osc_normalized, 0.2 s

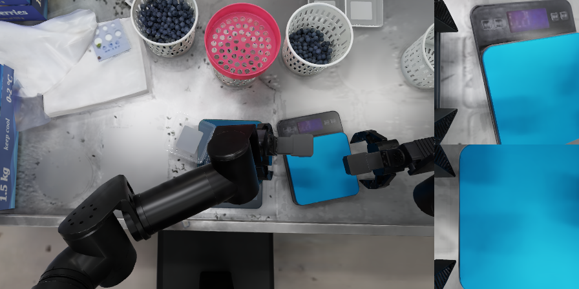R 353 -391 16, -1 5 -100, 98 20 0, 103. L 369 -138 27, -1 -36 -93, -100 1 0, 98. Camera 297 23 878, 11 -1 -99, 2 -100 2

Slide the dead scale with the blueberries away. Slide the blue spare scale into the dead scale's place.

[-0.014, 0.113, 0.000, -0.007, 0.002, 0.026, -1.00, 0.008, 0.117, -0.002, 0.112, 0.005, 0.004, -0.90]
